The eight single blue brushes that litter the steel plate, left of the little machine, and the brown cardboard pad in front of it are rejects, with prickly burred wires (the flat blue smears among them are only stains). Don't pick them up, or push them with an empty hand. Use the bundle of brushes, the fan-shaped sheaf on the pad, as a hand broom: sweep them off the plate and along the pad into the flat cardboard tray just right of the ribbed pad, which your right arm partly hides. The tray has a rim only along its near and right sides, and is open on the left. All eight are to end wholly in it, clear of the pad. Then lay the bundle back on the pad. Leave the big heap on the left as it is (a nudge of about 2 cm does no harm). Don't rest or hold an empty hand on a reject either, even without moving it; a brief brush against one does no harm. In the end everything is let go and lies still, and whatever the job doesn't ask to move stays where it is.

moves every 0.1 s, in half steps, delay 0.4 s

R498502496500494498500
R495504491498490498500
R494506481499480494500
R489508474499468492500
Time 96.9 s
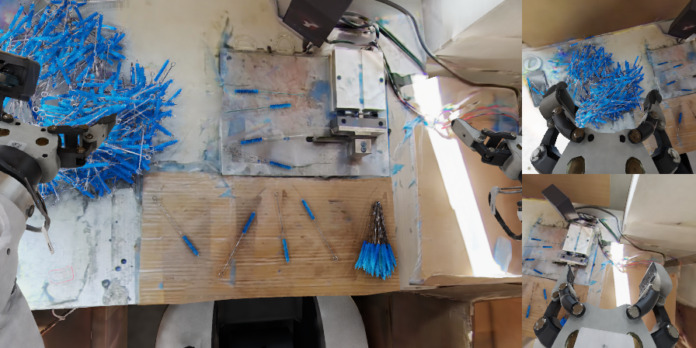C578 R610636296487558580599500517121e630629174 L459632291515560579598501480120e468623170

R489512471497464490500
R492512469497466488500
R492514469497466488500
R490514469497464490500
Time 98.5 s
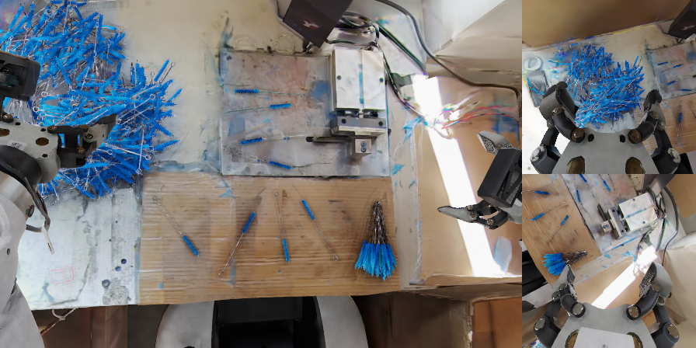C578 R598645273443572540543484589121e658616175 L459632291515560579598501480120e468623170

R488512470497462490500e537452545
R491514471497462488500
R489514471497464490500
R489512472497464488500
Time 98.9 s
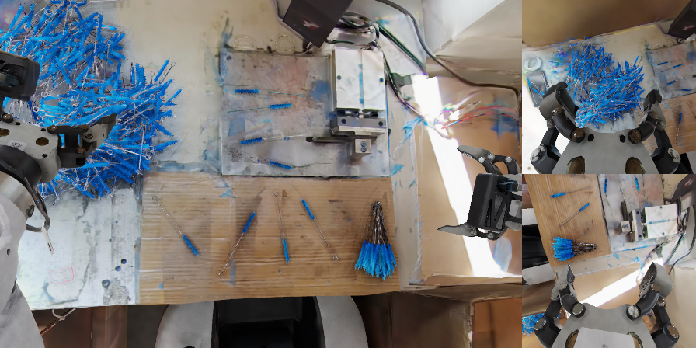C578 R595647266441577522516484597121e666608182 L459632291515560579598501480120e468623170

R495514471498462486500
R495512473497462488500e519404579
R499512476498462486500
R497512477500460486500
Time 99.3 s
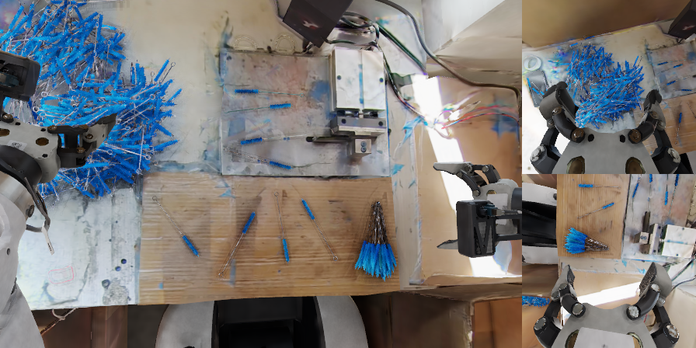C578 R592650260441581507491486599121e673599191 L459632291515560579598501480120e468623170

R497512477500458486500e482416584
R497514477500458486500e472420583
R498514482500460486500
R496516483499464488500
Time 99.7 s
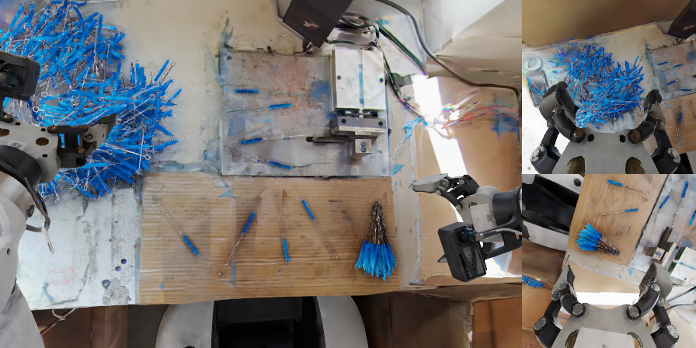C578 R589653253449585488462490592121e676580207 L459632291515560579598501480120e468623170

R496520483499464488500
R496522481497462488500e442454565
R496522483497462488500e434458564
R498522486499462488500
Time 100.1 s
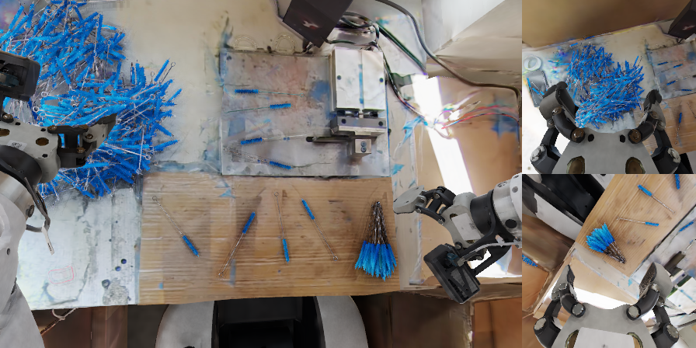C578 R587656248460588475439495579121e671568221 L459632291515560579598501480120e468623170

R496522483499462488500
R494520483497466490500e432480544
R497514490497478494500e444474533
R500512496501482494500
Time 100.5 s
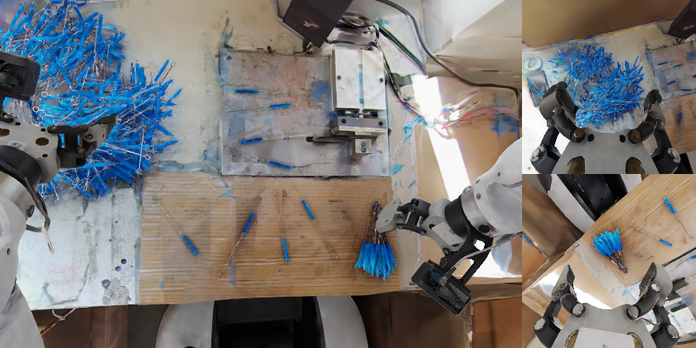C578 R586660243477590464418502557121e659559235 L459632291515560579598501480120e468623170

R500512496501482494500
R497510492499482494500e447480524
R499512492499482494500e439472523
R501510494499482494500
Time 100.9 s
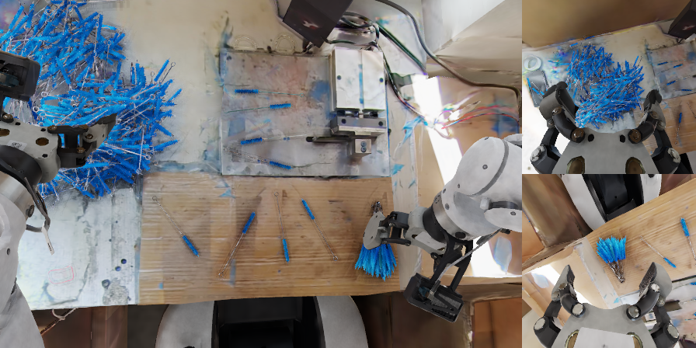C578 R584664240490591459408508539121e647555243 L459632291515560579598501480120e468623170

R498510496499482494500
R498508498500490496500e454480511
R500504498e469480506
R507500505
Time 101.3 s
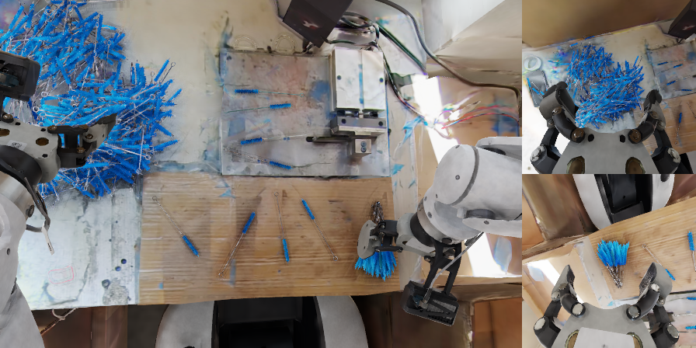C578 R584666238499590457404511527121e638552247 L459632291515560579598501480120e468623170

hold
hold
hold
R498504498500500500475
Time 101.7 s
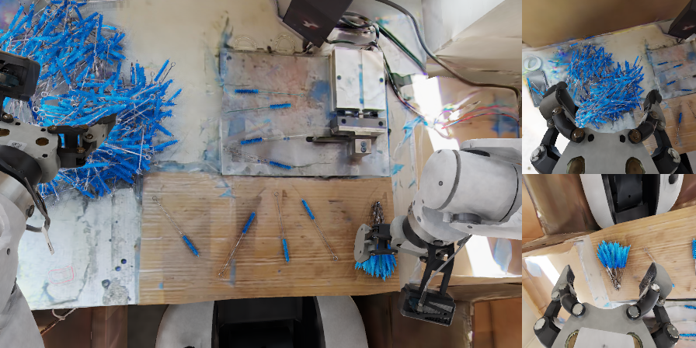C578 R583667237503590457403513521121e631550249 L459632291515560579598501480120e468623170

R498508496500500500475
R500514496500500500460e469488504
R500516498500500500474e461484505
R505512505500500498485
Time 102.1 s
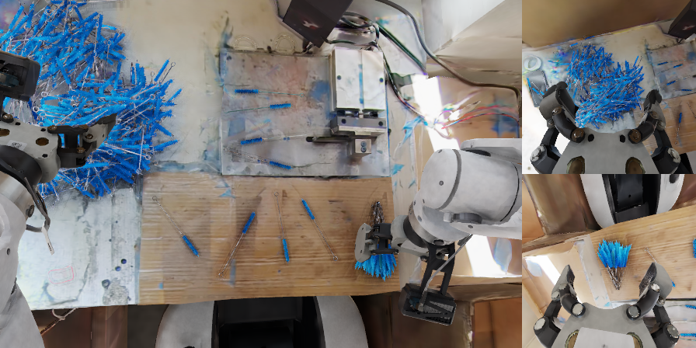C578 R584667237503590457403514521116e630549249 L459632291515560579598501480120e468623170

R503512504500500500495
R502516502e473496503
R502514500e467492504
R503512504
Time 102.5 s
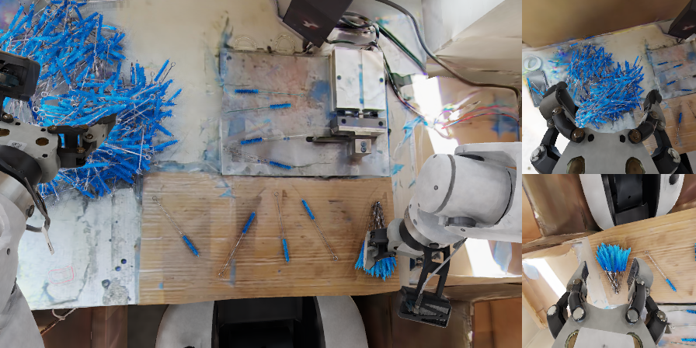C578 R583669236503590457403513521074e626548250 L459632291515560579598501480120e468623170

R501514506
R500514502
R502514500
R502516502e479502504
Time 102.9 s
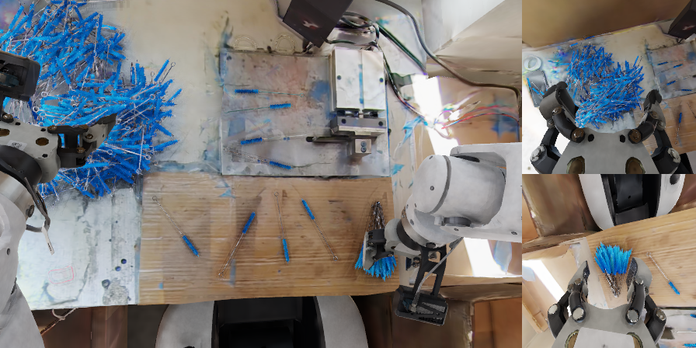C578 R583672236503590457403513521070e622548250 L459632291515560579598501480120e468623170

R502516504e475502503
R503512504
R502510504
R500510500
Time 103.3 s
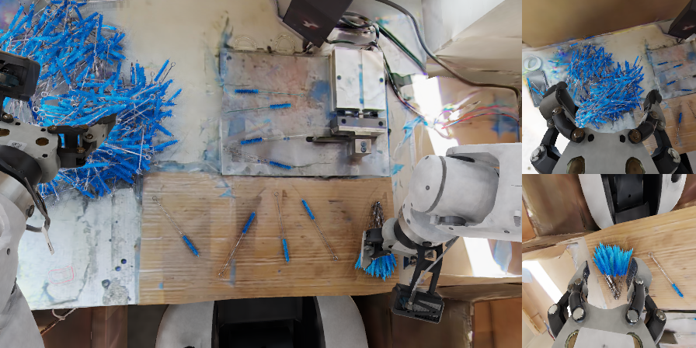C578 R583674236503590457403513521070e621549251 L459632291515560579598501480120e468623170

R500512500
R500512502
R500512502
R500512502
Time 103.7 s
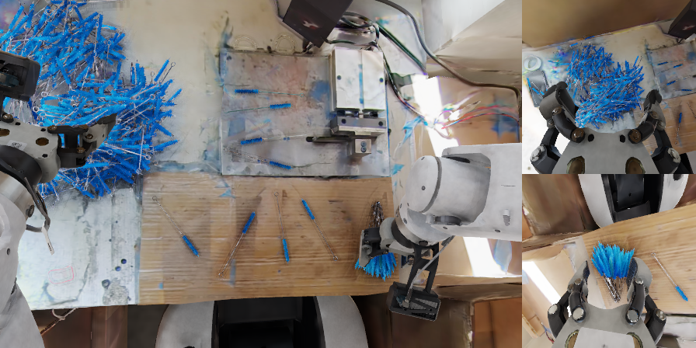C578 R584677237503590457403513521070e618550251 L459632291515560579598501480120e468623170

R502512502
R502512504
R500500500
hold
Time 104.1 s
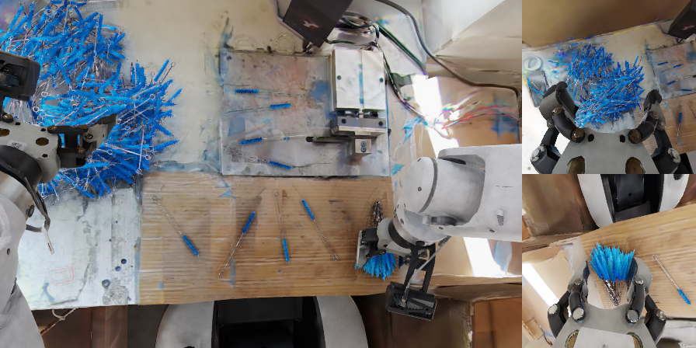C578 R584679236503590457403513521070e618551251 L459632291515560579598501480120e468623170

R500498500
hold
R500496500498500500491
R500494500498500500491
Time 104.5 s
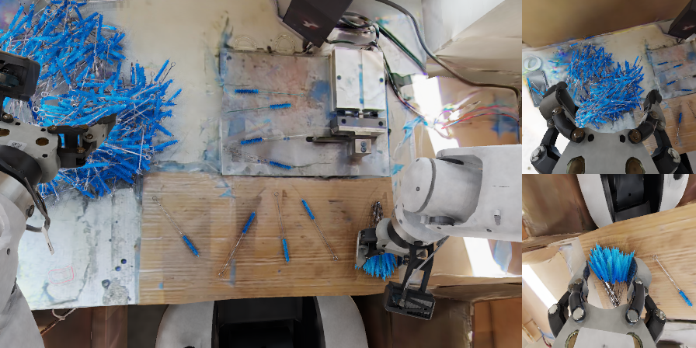C578 R583679236503590457403513521069e617552251 L459632291515560579598501480120e468623170

R500498504500500500460
R500500504502500500460
R500500504500500500460
R500500502500500500460
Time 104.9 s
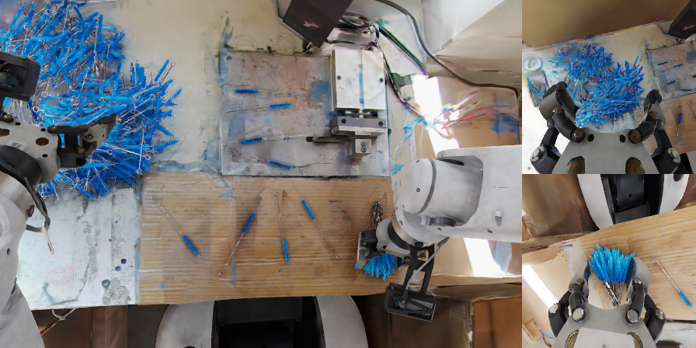C578 R583679236503590456403513521064e617552251 L459632291515560579598501480120e468623170

R500500502502500500460
R500500500500500500460
R500488500
R500478502
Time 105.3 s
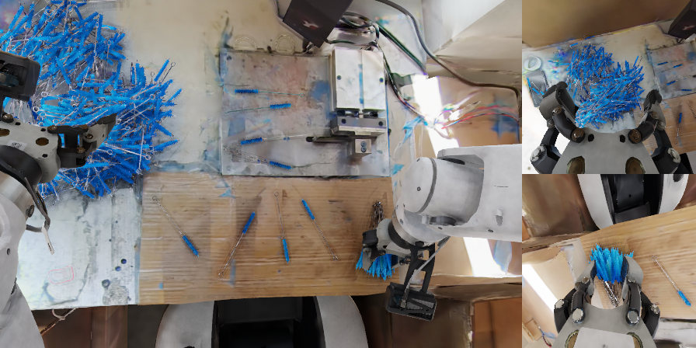C578 R583678236503590456403513521043e617552251 L459632291515560579598501480120e468623170

R496468502
R490462499
R482462498
R478466499
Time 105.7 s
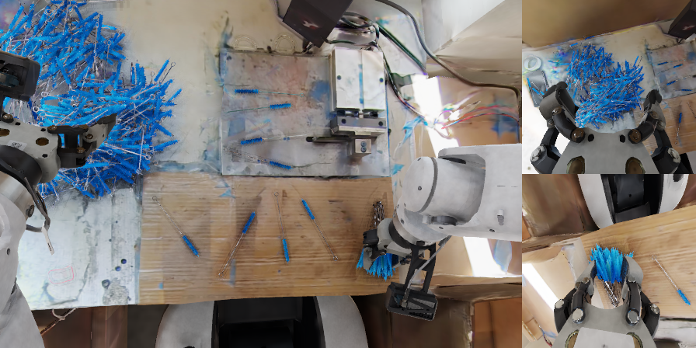C578 R583678236503590456403513521043e618551251 L459632291515560579598501480120e468623170

R470472498e474472495
R466474498e468474494
R482484498
R494494499
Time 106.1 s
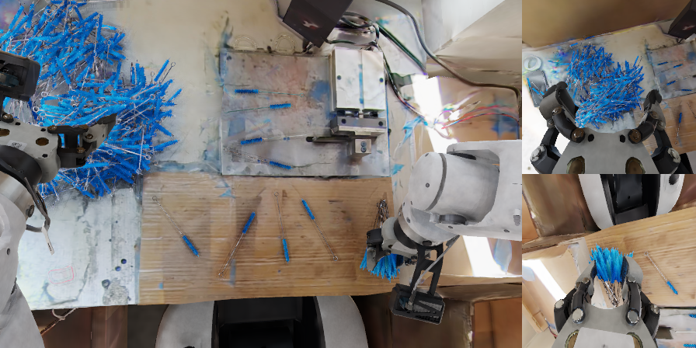C578 R582671236503590456403513521043e618546250 L459632291515560579598501480120e468623170

hold
hold
hold
hold
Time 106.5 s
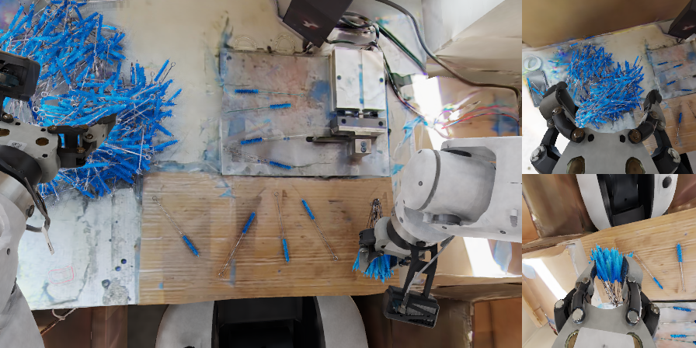C578 R577667236503590456403513521043e614542250 L459632291515560579598501480120e468623170

R482498498500500502490
R466500496500500504490
R446502497501500508490
R432502498501500512490
R424502497498500514490
R422502497499500512490
R422502497499500512490
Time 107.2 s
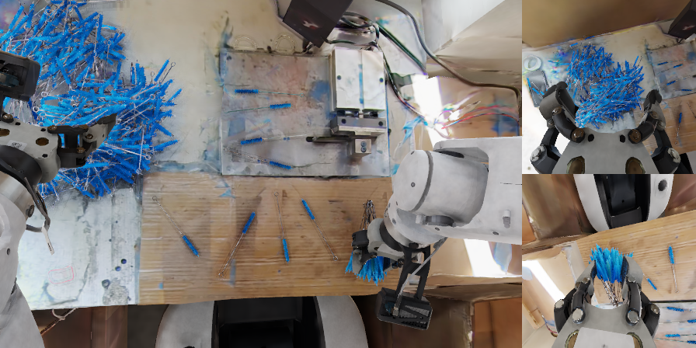C578 R574667236502590456403512521043e613542250 L459632291515560579598501480120e468623170

R422502497501500512490
R450502500501500508490
R450502498499500508490
R436504498499500510490
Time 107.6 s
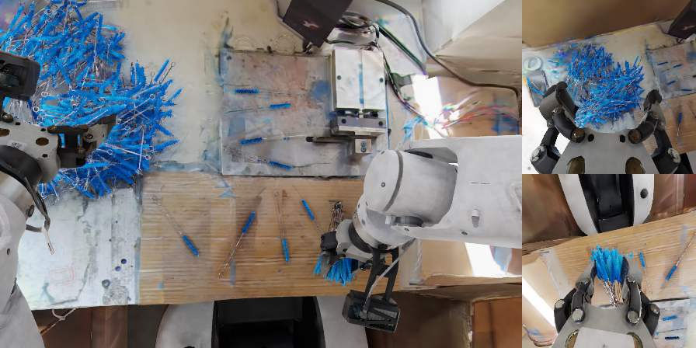C578 R558667235494589455402504521043e608546250 L459632291515560579598501480120e468623170

R422502497498500514490
R448502498499500510490
R448502498499500508490
R434502498501500510490
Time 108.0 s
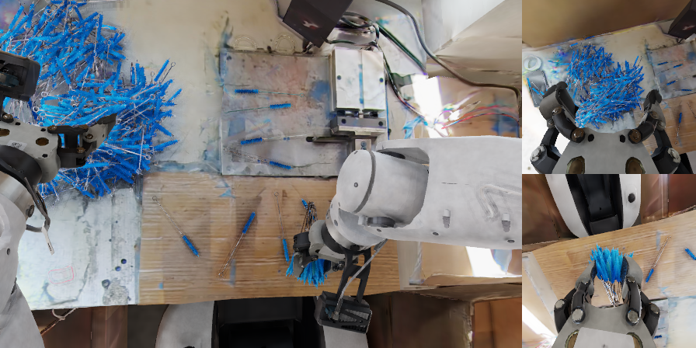C578 R548667235489589455402499521043e604549250 L459632291515560579598501480120e468623170

R422500495501500512490
R448500498499502508490
R448500498499502508490e488530499
R436502498499500510490e484538496
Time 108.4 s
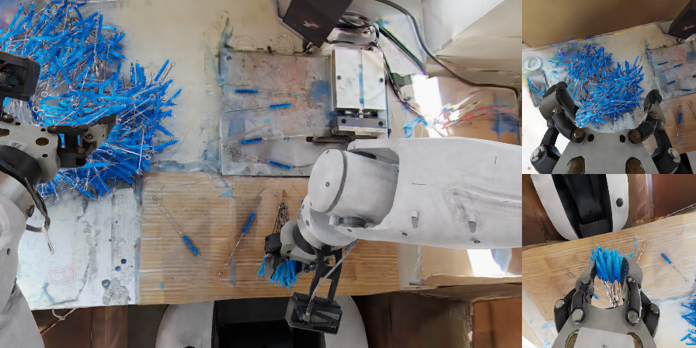C578 R534668234482587454403491521043e598554250 L459632291515560579598501480120e468623170

R422502495498500514490
R448502496499500510490
R448502498499500508490
R436502500501500510490
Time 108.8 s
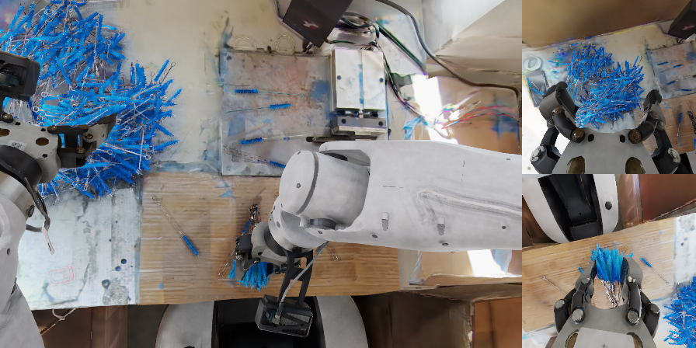C578 R523668234477586454403485521042e594559249 L459632291515560579598501480120e468623170

R422500497501500512490e472546484
R448500496499500508490e487540490
R446500493497502510490
R436502496499500512490
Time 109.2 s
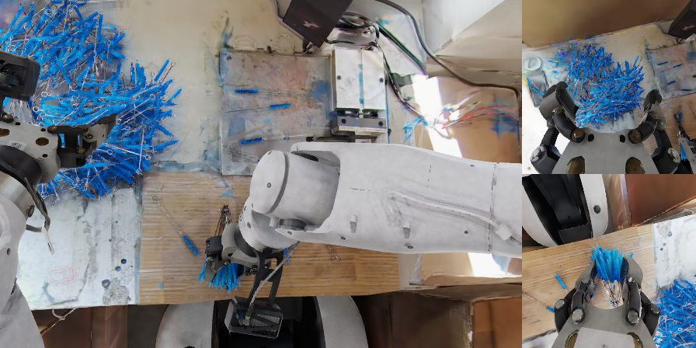C578 R512668233472584454404480522042e589564248 L459632291515560579598501480120e468623170

R422502497499500512490
R448502498499500508490
R452510498501502508490e475540475
R441518501501502510490e469562460
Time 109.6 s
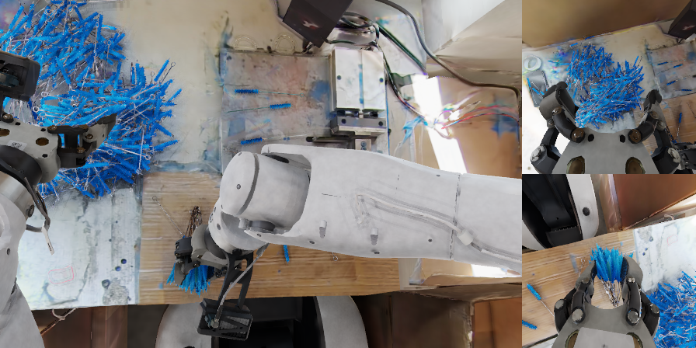C578 R499669232466581453406473522042e584572244 L459632291515560579598501480120e468623170

R446510493497502510490
R471524492497502506490
R488542499
R493536495
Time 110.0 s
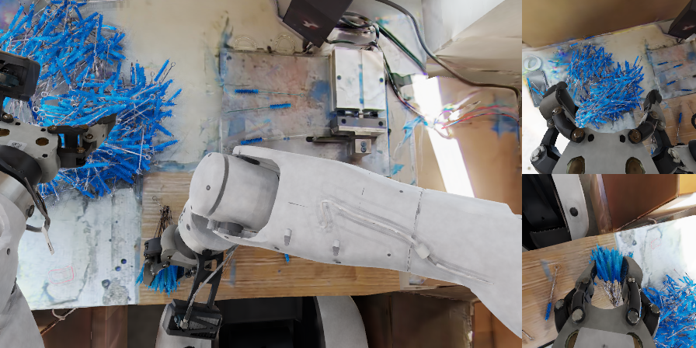C578 R487670232461579454408467521042e577579239 L459632291515560579598501480120e468623170

R493520491492504503490
R516508498
R538506503
R559508509501500494490
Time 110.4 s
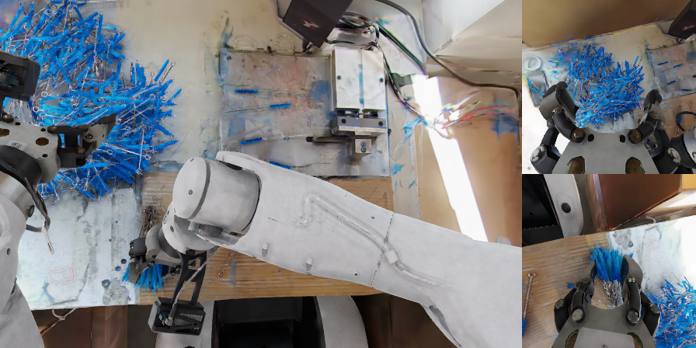C578 R482676232459579454409464520042e574590232 L459632291515560579598501480120e468623170

R567508512503500490490
R575508513504502486490
R581508514504502482490
R553508512503500488490
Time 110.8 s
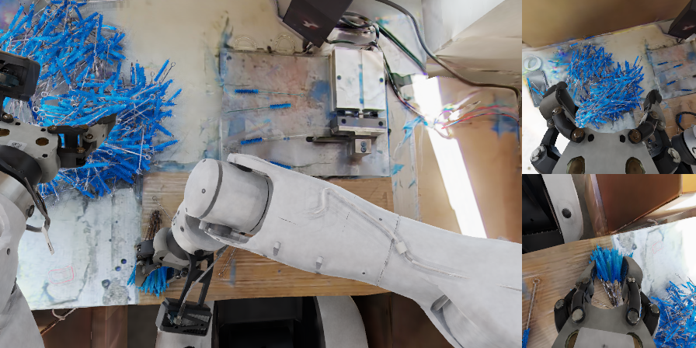C578 R486677231458577452409464522042e579595233 L459632291515560579598501480120e468623170

R551508510503500488490
R567508510504502484490e541476525
R553508510501502488490e531472524
R557508513503502488490
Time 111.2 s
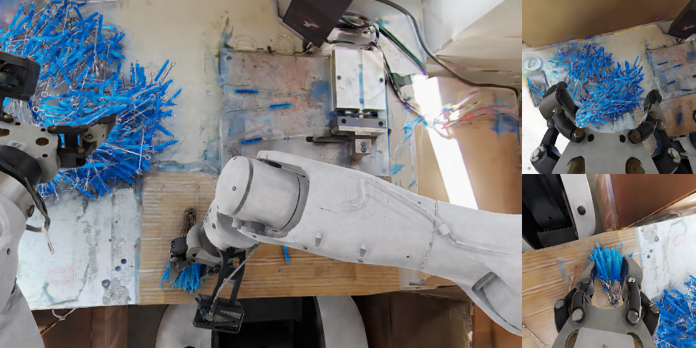C578 R499677233464580453407471522042e591595239 L459632291515560579598501480120e468623170

R569508510504506484490
R555508511503506488490
R557508509503502490490
R570508506503502488490e538468519
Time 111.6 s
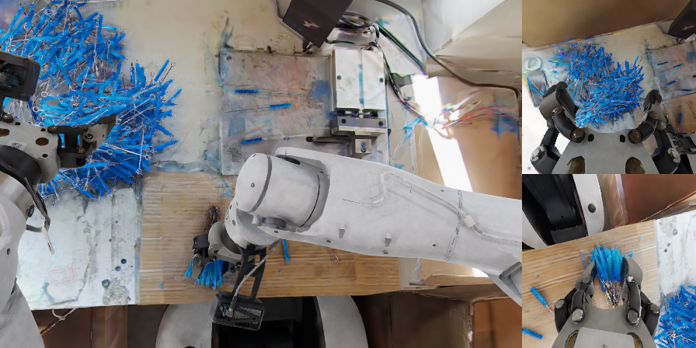C578 R508677233470583453405479524042e597592242 L459632291515560579598501480120e468623170

R558508507503502490490e524464517
R557506509503498494490
R571506509
R555506509
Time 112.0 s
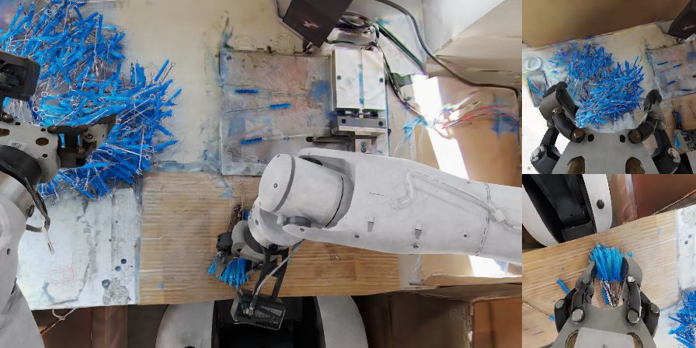C578 R519678234474585455405485527042e605589245 L459632291515560579598501480120e468623170

R556506505e531464512
R568506504e537454513
R562508507
R558506507
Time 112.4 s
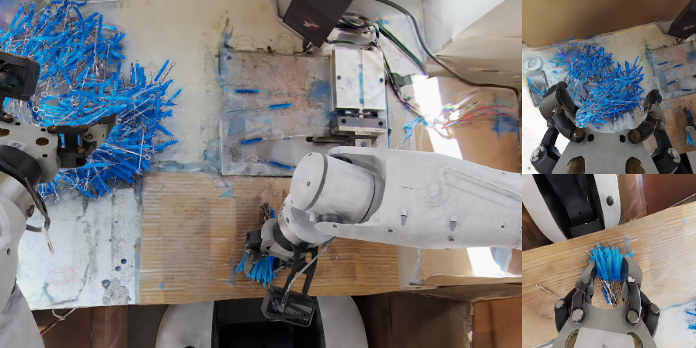C578 R530678235476586455405488527041e612583248 L459632291515560579598501480120e468623170

R568506504e536462504
R556506505e519460506
R562506507502496496490
R572506505502490498490
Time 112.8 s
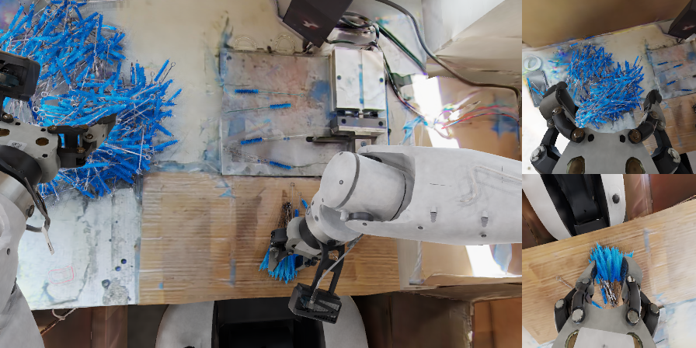C578 R540678236476586455405487527041e618577249 L459632291515560579598501480120e468623170

R558506505502492496490
R558506507502488496490e506470503
R569506508502480498490e504464502
R559506509502484496490
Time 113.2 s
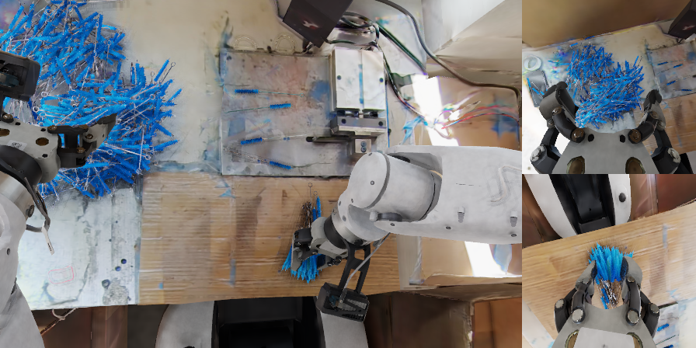C578 R550678236477586455404487525041e623571250 L459632291515560579598501480120e468623170

R557506513502488496490
R569506514502486498490
R557506513502490498490
R557506515
